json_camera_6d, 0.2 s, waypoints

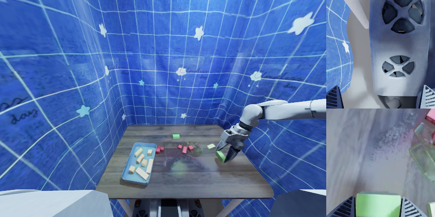R 382 308 595, -22 87 44, -22 -48 85, 66. L -205 798 487, -1 83 55, 100 1 1, 119. Base. Camera 648, -1 -87 -49
{"right": {"position": [0.382, 0.308, 0.595], "rotation": [-0.951, -0.092, -0.294, -0.216, -0.482, 0.849], "gripper": 0.066}, "left": {"position": [-0.205, 0.798, 0.487], "rotation": [-0.002, -0.552, 0.834, 1.000, 0.006, 0.006], "gripper": 0.119}, "base": [0.000, 0.000, 0.000]}

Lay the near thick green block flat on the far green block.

{"right": {"position": [0.386, 0.299, 0.602], "rotation": [-0.961, -0.096, -0.261, -0.185, -0.479, 0.858], "gripper": 0.049}, "left": {"position": [-0.205, 0.798, 0.487], "rotation": [-0.002, -0.552, 0.834, 1.000, 0.007, 0.007], "gripper": 0.119}, "base": [0.000, 0.000, 0.000]}
